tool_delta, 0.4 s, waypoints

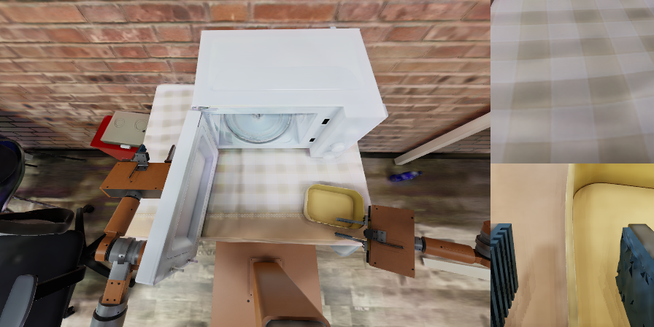R 276 566 2, -88 42 23, 19 -13 97, 35. L -280 499 228, 2 37 93, 100 0 -3, 88. Camera 603, -2 94 34, 100 2 0

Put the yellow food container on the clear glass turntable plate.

R499501499500499499465 L500500500500500500500
